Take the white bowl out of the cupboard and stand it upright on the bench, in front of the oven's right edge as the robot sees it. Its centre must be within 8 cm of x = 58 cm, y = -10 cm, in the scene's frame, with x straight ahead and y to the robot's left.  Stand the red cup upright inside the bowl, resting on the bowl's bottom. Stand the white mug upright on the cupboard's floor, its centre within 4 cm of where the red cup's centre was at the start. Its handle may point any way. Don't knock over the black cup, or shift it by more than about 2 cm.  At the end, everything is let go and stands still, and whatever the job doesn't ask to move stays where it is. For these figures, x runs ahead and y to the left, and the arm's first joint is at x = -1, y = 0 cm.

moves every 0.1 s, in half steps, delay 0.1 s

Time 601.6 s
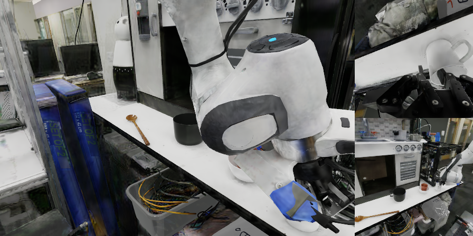C522 R567586335543589515472498596034e469450304

R509500499499500496466
R506500500499500496469
R506502500501500496479
R504502501501500498489
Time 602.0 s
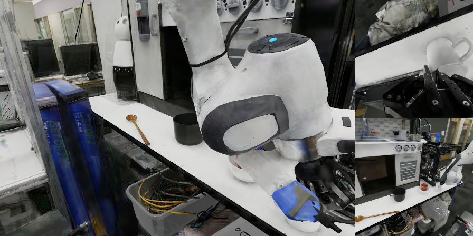C522 R568585335544589515472498596009e469450305

R502504501501500498493
R500504500500500500493
R500504500500500500493
R498504499
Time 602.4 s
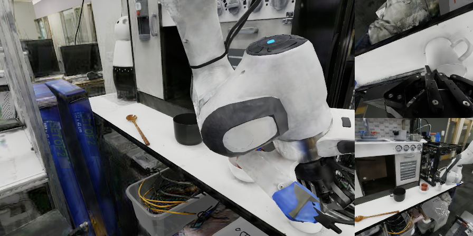C522 R569585335545588515472498596007e470450305

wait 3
R498484499
R498466499
R497438501
R497412501
